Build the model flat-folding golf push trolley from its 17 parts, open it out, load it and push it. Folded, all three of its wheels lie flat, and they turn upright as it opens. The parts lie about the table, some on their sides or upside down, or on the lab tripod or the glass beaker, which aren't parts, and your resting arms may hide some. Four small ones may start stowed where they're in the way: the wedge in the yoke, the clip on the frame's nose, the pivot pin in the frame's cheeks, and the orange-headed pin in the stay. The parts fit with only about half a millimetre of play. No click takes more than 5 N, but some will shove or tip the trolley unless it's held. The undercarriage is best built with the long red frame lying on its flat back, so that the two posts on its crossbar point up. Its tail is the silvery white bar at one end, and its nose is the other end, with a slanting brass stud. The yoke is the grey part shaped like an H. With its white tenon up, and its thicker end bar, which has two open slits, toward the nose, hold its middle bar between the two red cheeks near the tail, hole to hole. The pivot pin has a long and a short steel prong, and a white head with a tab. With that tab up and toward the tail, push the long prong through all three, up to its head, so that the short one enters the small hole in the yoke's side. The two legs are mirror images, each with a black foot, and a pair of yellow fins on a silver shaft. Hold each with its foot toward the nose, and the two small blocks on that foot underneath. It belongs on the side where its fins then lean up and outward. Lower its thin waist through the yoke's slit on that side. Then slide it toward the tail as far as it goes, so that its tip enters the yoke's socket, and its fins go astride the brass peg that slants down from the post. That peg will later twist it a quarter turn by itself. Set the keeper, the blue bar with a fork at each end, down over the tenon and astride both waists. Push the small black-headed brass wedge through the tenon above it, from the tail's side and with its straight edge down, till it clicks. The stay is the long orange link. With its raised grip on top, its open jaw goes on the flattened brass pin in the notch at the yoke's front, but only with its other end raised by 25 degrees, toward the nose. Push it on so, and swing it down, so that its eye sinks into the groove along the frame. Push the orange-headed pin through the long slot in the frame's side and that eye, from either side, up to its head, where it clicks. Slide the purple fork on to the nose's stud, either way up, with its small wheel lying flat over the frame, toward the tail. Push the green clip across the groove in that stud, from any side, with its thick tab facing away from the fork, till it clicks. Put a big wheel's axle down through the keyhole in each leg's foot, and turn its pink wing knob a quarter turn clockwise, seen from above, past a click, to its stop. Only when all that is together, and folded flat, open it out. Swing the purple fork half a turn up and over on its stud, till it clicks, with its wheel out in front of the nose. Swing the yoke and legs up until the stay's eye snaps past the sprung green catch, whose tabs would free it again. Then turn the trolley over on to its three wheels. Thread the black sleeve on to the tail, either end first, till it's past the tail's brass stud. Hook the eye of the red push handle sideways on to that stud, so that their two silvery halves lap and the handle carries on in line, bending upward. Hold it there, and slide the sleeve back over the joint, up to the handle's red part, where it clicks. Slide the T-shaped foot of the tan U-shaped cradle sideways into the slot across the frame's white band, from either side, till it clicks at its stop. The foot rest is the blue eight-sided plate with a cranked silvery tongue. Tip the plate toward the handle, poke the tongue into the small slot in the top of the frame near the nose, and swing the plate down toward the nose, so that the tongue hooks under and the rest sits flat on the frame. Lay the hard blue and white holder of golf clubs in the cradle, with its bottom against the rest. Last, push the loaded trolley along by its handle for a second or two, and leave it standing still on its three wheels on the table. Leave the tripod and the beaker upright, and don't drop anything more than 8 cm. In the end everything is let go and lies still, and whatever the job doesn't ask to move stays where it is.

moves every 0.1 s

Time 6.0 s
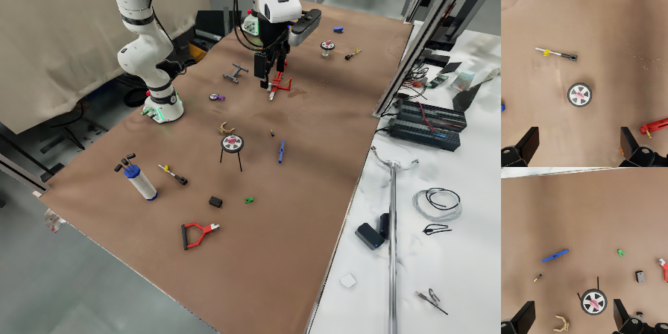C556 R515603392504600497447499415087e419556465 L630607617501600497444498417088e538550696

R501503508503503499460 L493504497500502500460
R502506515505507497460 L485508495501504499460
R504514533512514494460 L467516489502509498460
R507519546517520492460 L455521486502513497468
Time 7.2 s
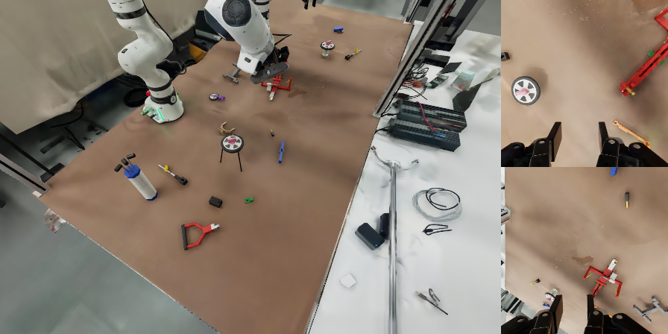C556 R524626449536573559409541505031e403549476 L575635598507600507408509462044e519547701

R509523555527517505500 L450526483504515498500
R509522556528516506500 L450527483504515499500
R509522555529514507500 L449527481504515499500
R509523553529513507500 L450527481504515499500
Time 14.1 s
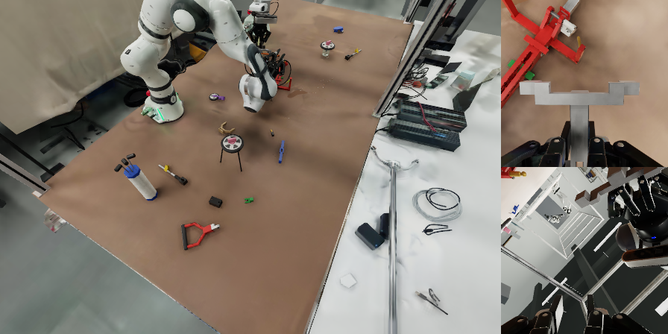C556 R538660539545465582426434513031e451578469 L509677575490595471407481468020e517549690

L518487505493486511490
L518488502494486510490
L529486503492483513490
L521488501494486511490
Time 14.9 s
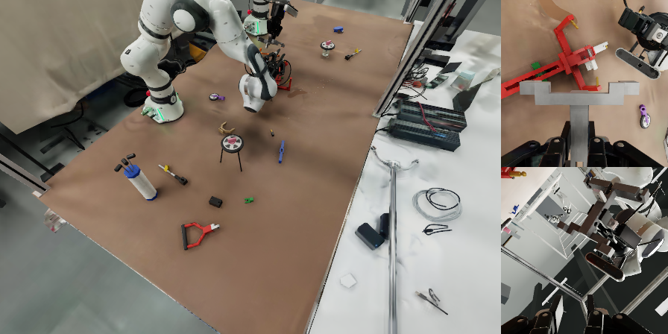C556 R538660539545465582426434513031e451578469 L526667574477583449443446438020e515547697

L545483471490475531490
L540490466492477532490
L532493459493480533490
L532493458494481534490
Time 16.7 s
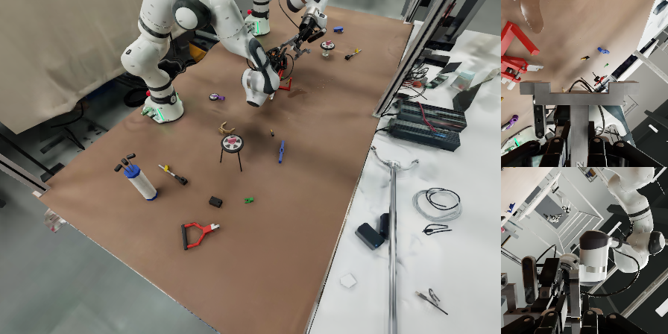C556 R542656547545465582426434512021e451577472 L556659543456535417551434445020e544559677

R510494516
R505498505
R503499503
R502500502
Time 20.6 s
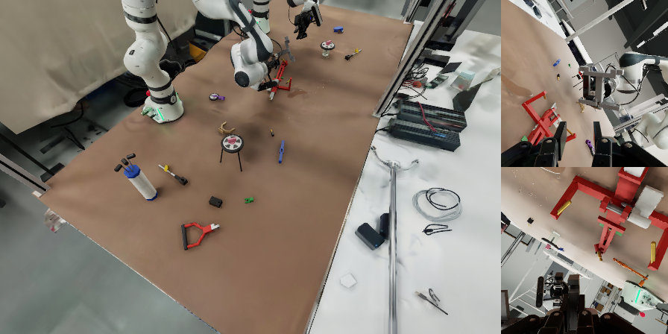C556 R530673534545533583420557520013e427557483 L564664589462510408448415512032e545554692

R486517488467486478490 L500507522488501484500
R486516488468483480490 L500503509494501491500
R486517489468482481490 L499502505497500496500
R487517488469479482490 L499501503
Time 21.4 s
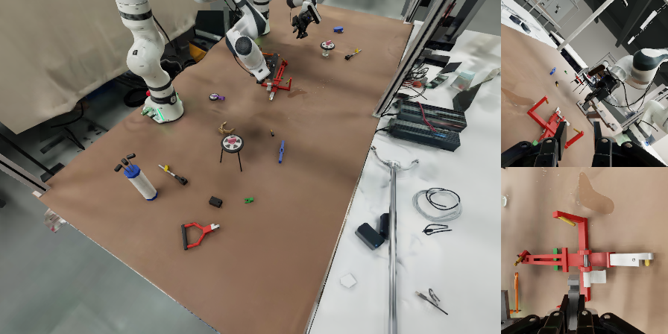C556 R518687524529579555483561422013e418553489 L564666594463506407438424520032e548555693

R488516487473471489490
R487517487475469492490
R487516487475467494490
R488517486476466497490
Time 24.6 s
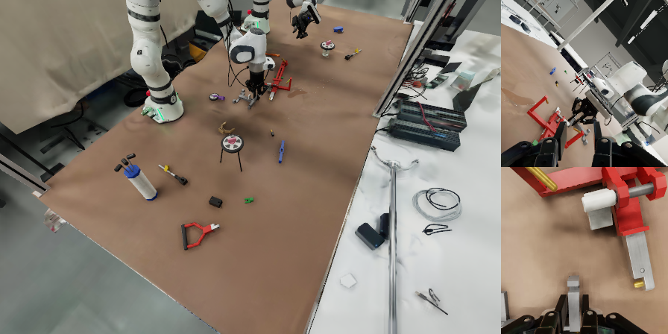C556 R506712513500600500588500453021e430559493 L564666594463506407438424520032e548555693

R500491500500500500528
R500483500500500500528
R508470507500499501525
R515464514500498501515
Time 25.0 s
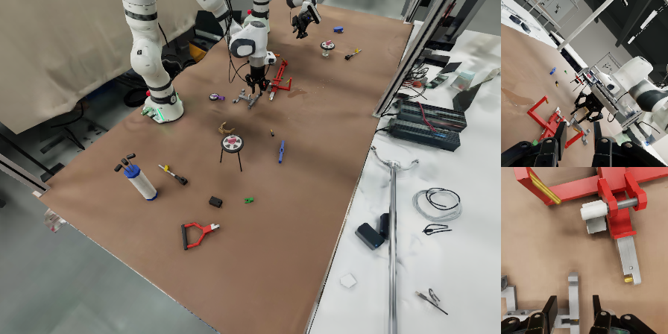C556 R508703514500600499589500454047e427557493 L564666594463506407438424520032e548555693

R531473529501496501506
R540486538501495500500
R544495546501494501500
R542493546500494501500
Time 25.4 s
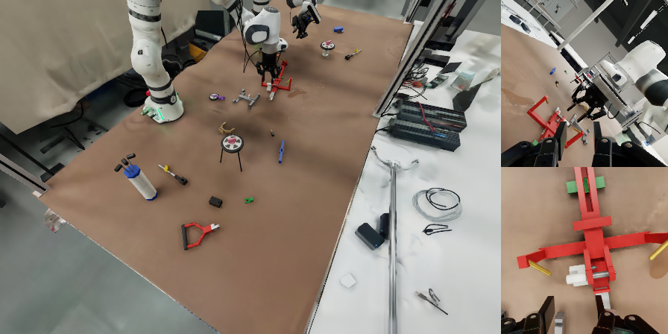C556 R524696530500600501592500461050e433561497 L564666594463506407438424520032e548555693

R537487547499494500500
R534489549499494500500
R529496548500494501500
R527501545500494501500
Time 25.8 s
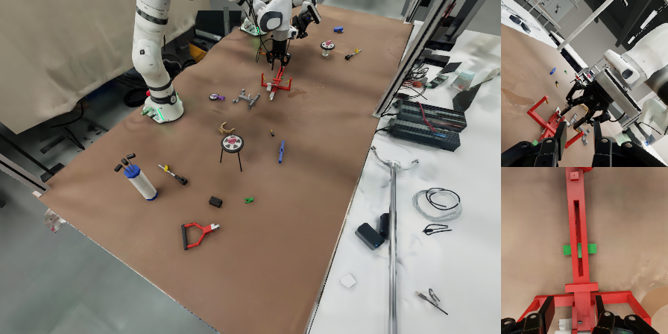C556 R537692550500600500595500470050e442569503 L564666594463506407438424520032e548555693

R515510524500497500500
R504517507
R500513496
R502504500
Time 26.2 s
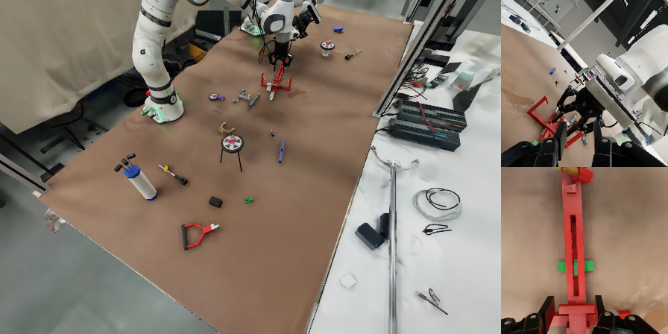C556 R539697554500600500596500471050e446573505 L564666594463506407438424520032e548555693

R501499502
hold
hold
hold
R500506501
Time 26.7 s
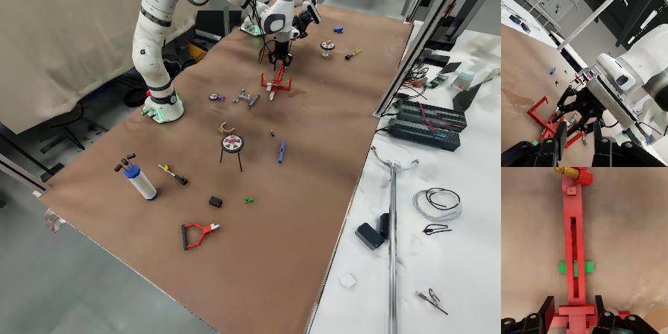C556 R539697554500600500596500471050e446574505 L564666594463506407438424520032e548555693

R500511501
R500524501
R501533501
R501530501
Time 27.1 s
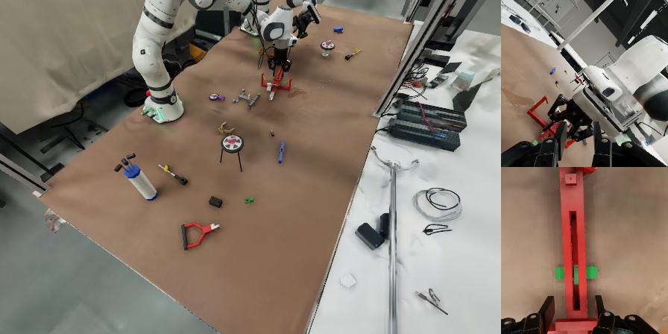C556 R539707554499600500596501472050e449577506 L564666594463506407438424520032e548555693

R502521501
R502508501
R501505501
R501503501
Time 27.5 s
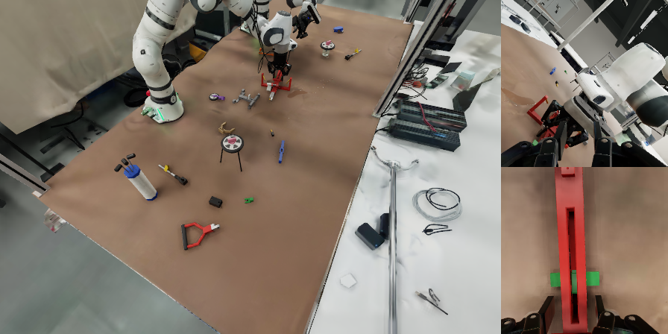C556 R539712554500600500596501472050e451580507 L564666594463506407438424520032e548555693

hold
hold
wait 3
R501500500500500500460
R501500500500500500460
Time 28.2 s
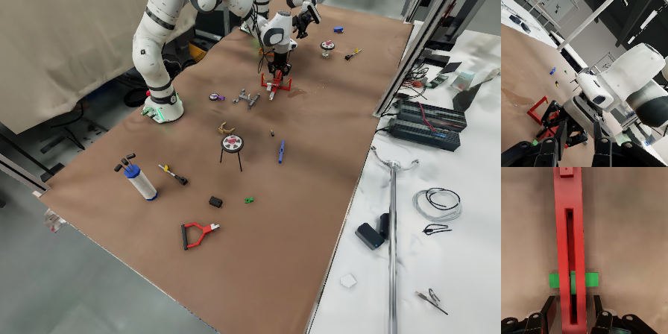C556 R539712554500600500596500471041e451580507 L564666594463506407438424520032e548555693

R500500500500500500460
R500500500500500500464
R500500500500500500473
R500500500500500500473
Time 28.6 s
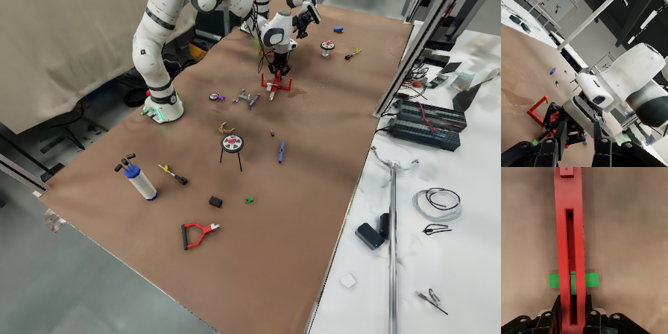C556 R539712554500600500596500471027e451580507 L564666594463506407438424520032e548555693

R500500500500500500473
hold
R500491500
R500482500
R501473499501509499490
R501471498502518498490
R503480496504524496490 L498504497
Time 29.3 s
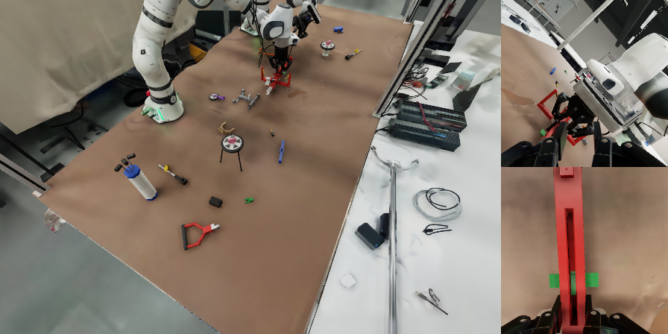C556 R540703554502600501591499459027e448576506 L564666594463506407438424520032e548555693

R506487496505529495490 L496509494
R507490495506530495490 L491521485
R508489495506530495490 L488530478
R508488495507530496490 L486531472
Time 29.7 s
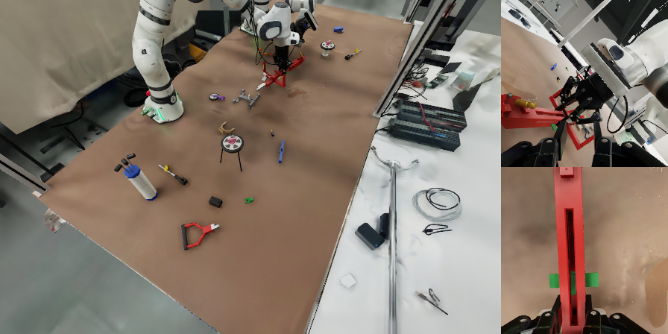C556 R544699552511599506563498423027e444572506 L560673589462506408438424520032e553559688

R508490494508530496490 L488527472500499501500
R509490494509530497490 L492515478
R509490494509530497490 L495506484
R508490495510529498490 L499500493
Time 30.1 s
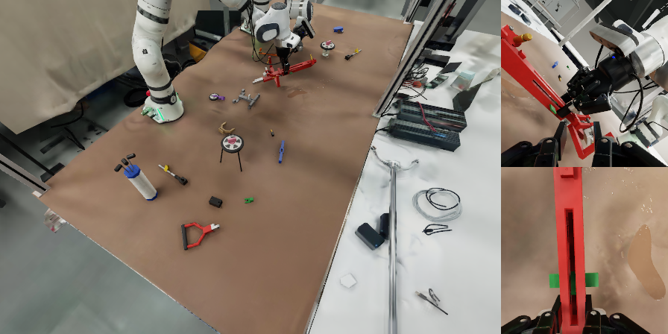C556 R548695549520597512516509402027e441569505 L555680580463506407439423520032e558564681

R509490495510529497490 L500501498
R510491493511529498490
R510490494512529499490
R509490494513529499490
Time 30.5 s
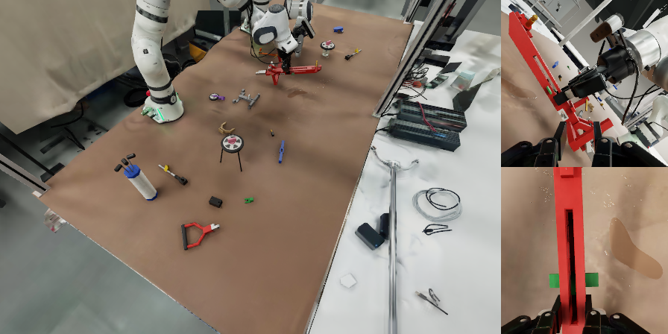C556 R553692546529594517472526407027e440568505 L555680580463506407439423519032e558564681

R509490494513528499490
R509491495514528499490
R510490495514528500490
R510490494514526500490
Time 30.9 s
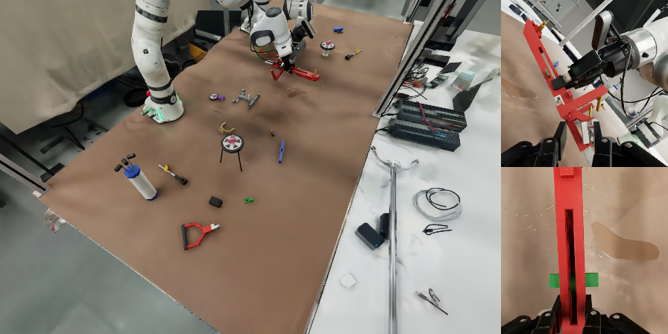C556 R557689543538590522438542434027e440568505 L555680580463506407439423519032e558564681

R508490494514525501490
R506493496511517500490
R504495498507510500490
R502496500504505500490
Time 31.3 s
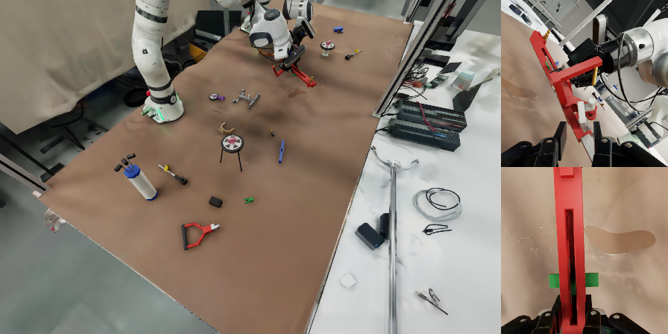C556 R559687541542588524424548456027e440567504 L555680580463506407439423519032e558564681

R501497500
R501497501
R501497500
R501497500
R501497501
R500497501
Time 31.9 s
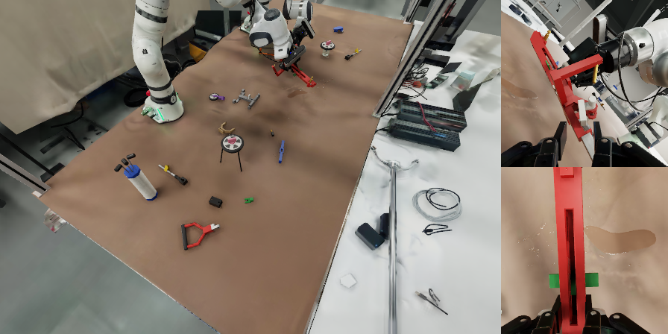C556 R560687541542587525424549457027e440567504 L555680580463506407439423519032e558564680

hold
hold
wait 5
L497499496502499501494
L493499492504498502494
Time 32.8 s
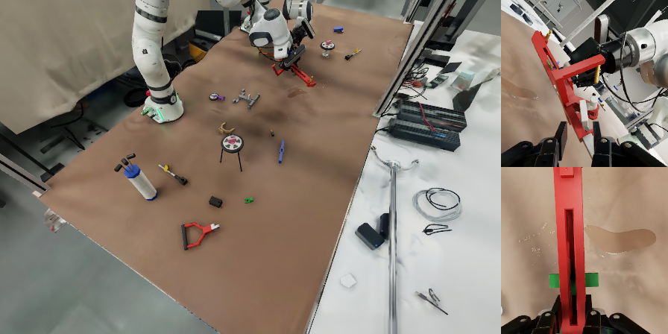C556 R559686542542587525424549457027e439567504 L555680579464507407440422518028e557564680

L487500482507495504495
L484500474509493505500
L487501476506495503500
L493501481
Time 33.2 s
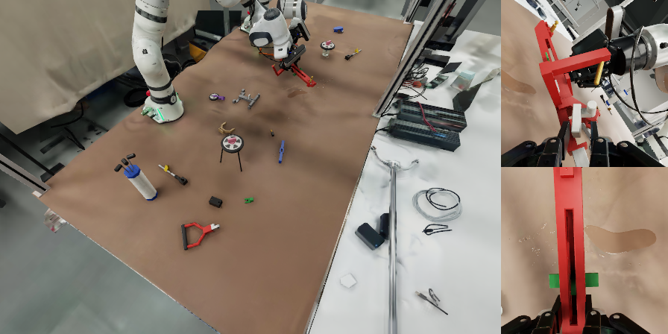C556 R559686542542587525424549457027e439567504 L549680570469513406443418507026e551562678

L502502492
L501503495
L499500498
hold
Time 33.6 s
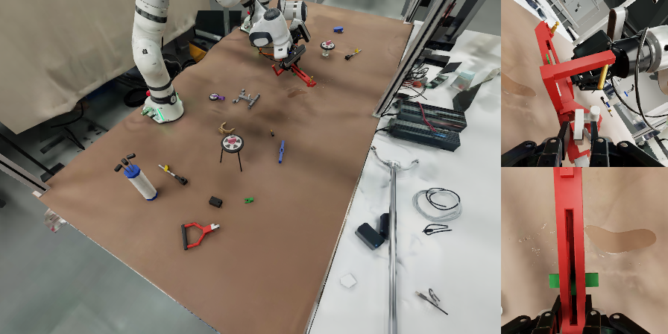C556 R559686542542587525424549457027e439567504 L549681567470513406443418507026e552563676

hold
hold
L500500501501500500474
L500500500501500500474
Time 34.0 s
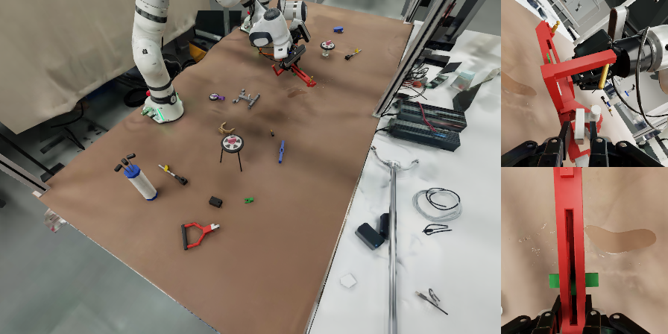C556 R559686542542587525424549457027e439567504 L549681568470513406443418507019e552563676

L500499500500500500476
L500500500500500500485
L500500501500500500490
L500500501500500500490
L500500501500500500490
hold
L504497503
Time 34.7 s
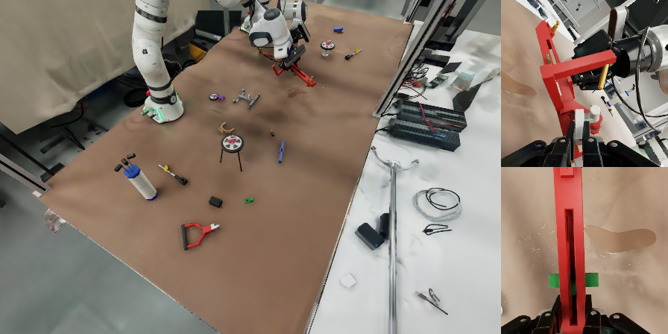C556 R559686542542587525424549457027e439567504 L549681568470514406443418507010e552563677

L509494505
L512492507
L511493507
L508494506
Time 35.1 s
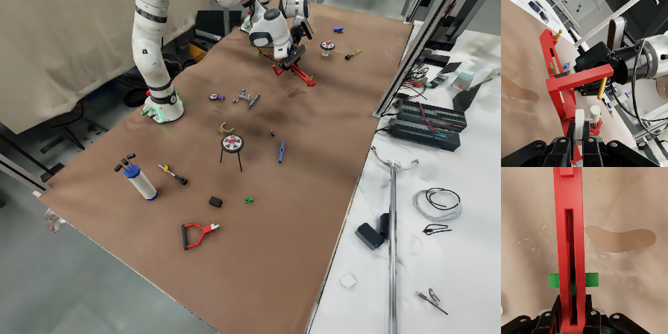C556 R559686541542587525424549457027e439567504 L554678570470514406443418506010e551561679

L507494505
L506495504
L503497502
L502498502
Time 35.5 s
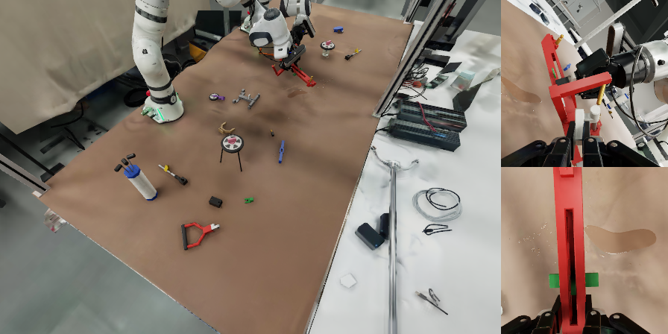C556 R559686542542587525424549457027e439567504 L556677571470514406443418506010e550560681

L503497502
L505495503
L505495504
L502497502
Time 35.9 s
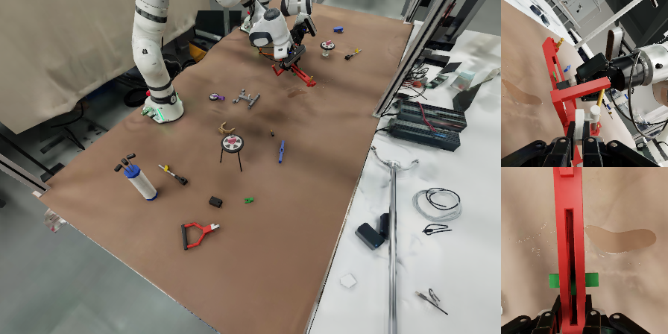C556 R559686542542587525424549457027e439567504 L558675572470514406443418506010e550559682

hold
hold
hold
L504497505
L509494510
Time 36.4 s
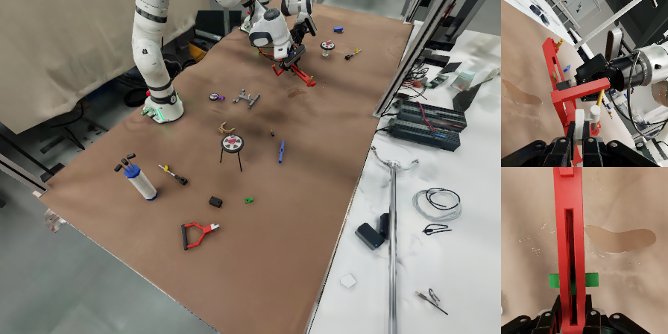C556 R559686542542587525424549457027e439567504 L559674574470514406443418506010e549559683

L512492518505499507490
L510492522510499514490
L500498518517497522490
L491504512522495529490
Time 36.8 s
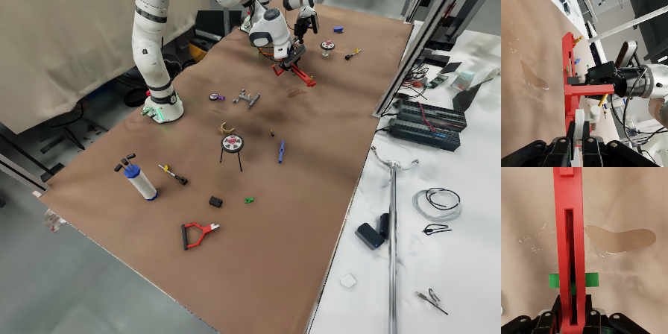C556 R559686542542587525424549457027e439567504 L562673581469523408467406488010e544554688

L483508507523493529490
L485506505523492528490
R495505502496496502490 L487507506523490528490
R489511505492492505490 L486508505523489528490
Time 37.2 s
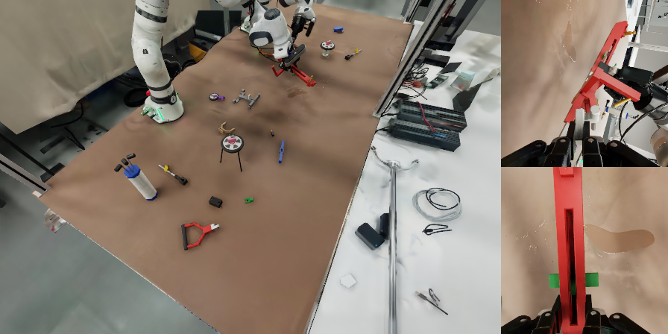C556 R558688542539589523425546452027e439568505 L555677584467540414514412454010e536551691

R477522513485483512490 L485508505523487527490
R469530517480475517490 L485507505524487526490
R468536517479472521490 L486506505524485525490
R471538516481471522490 L486507505524483524490
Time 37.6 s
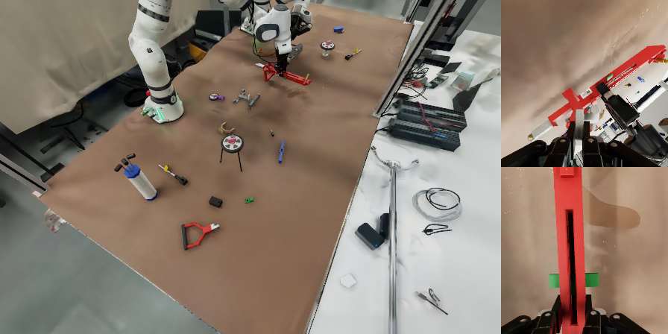C556 R543701549508599507444510418027e441572513 L549680586466555424556446437010e530549692

R485535508489482515490 L485507504523482523490
R499530503497495505490 L485507505524481522490
R503517497 L489506504521482518490
R499509499 L490505503518484515490
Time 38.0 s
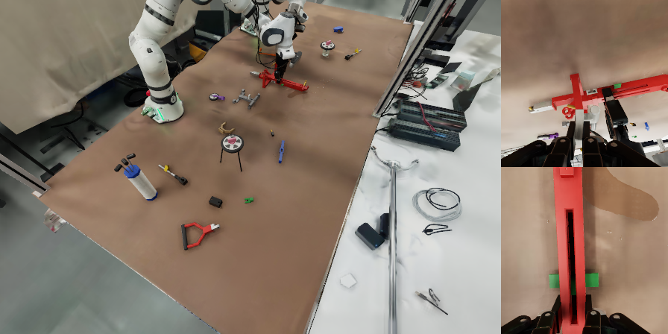C556 R541711550499600500452500412027e447580516 L544683588467568434583488446010e526549693

R500501503 L492503502512489510490
L496502502507494505490
L500500500503497502490
hold
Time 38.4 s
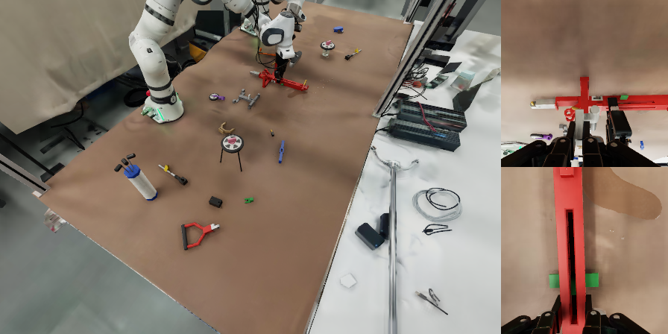C556 R541711551499600501453500412027e447580517 L542684589467571438588499452010e525549693

hold
hold
hold
hold
R500500500500500500514
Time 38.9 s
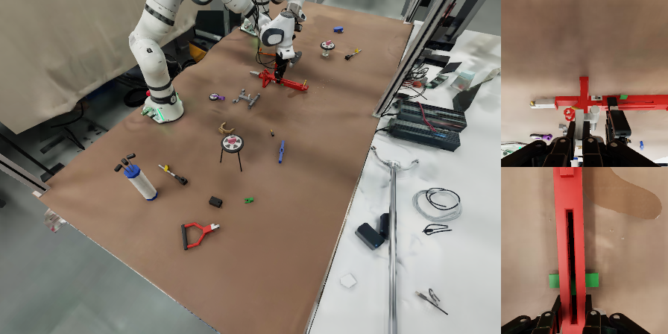C556 R541712551499600501452500412027e447580516 L542684589467571438588499453010e525549693

R500500500500500500513
R500500500500500500513
R500500500500500500506
hold
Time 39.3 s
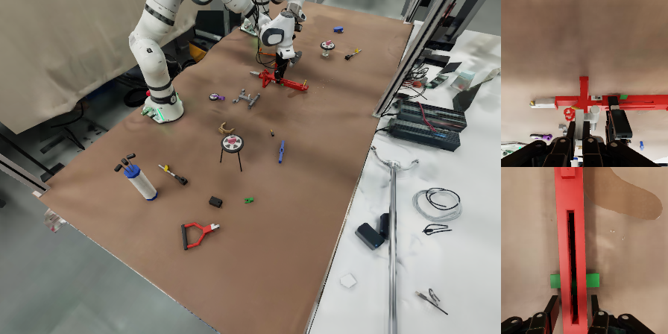C556 R541711551499600501452500412040e447580516 L542684589467571438588499453010e525549693

hold
R499492499 L499501500
R500484499 L499502500
R492468490500490500500
R484459480499480500500
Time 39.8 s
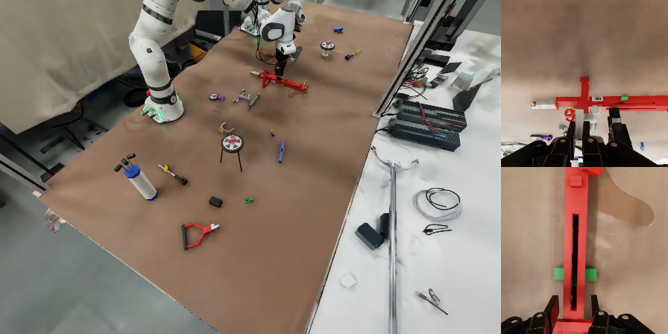C556 R541705550499600501458501409040e445577515 L542684589467572438588499452010e525549692

R472462466500471500500
R465470459500465500500
R462481454500463500500
R463482454501463499500
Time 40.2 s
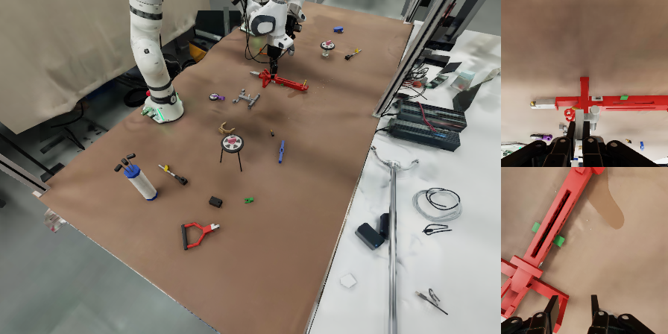C556 R526690532498600500514500401040e430560502 L542684589467571438588499452010e525549692

R462488454501463499500
R461493452501463499500
R460502453500464499500
R461506454500464499500
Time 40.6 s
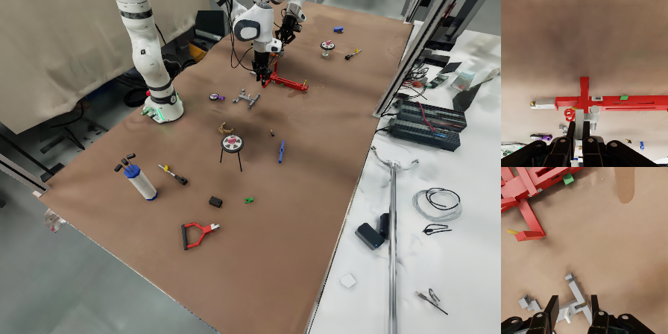C556 R511688514498600500560501420040e418553493 L542684589467571438588499453010e525549692

R464513457500465499500
R467517459501467499500
R483519477501482499500
R496519493500496499500
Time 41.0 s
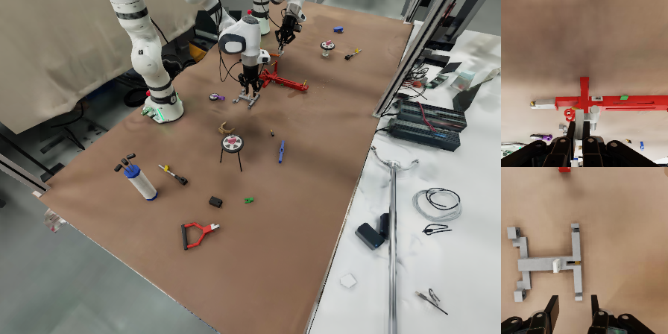C556 R498695498499600500588501452040e411550488 L542684589467571438588499453010e525549692

R503511505
R501505502
R501498499
R500498499
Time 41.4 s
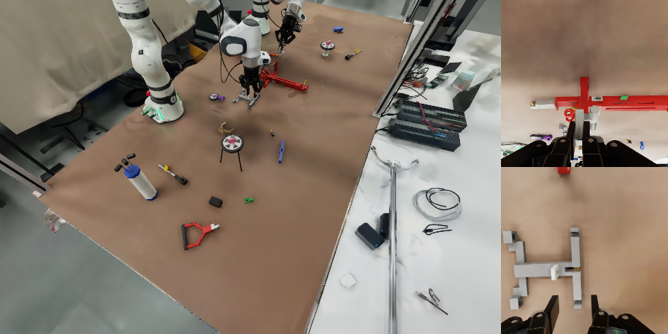C556 R499697499500600500588500452040e414551489 L542684589467571438588499453010e525549692

hold
hold
R500505499500500501482
R500510499500500501482
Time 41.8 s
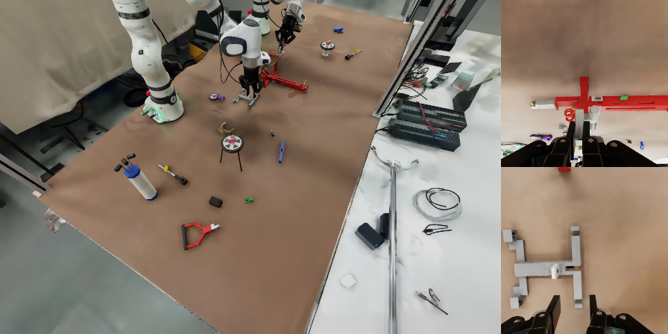C556 R498698499499600500588501452031e415552489 L542684589467571438588499453010e525549692

R501524500500500500485
R503534501500499499495
R501532501
R502523501
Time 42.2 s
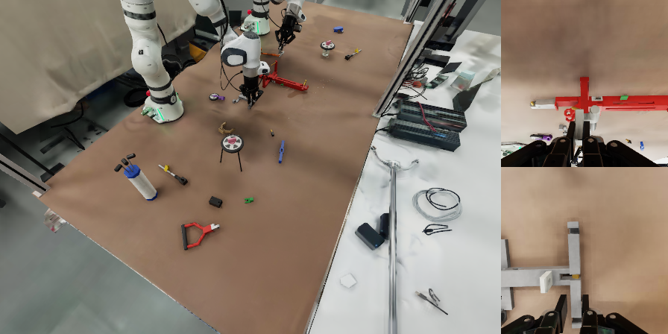C556 R498710499499600499588501453021e424555491 L542684589467571438588499453010e525549692

R503510501
R502507501
R501503501
hold
